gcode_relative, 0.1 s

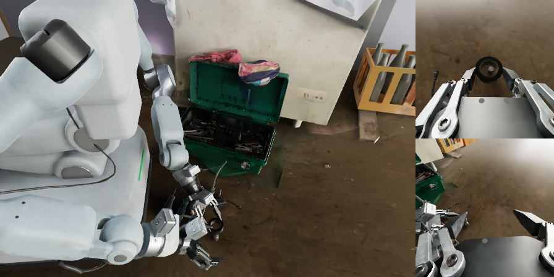R 293 -335 223, 78 20 -60, 25 -97 1, 101. L 301 -188 70, 47 -57 -68, -77 -64 1, 56. Camera 232 -705 953, 6 75 -66, 100 -8 0

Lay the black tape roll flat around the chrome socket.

T2 G91 G1 X0.2 Y-2.8 Z-0.5 A-0.2 B-0.7 C-0.4 S15.2
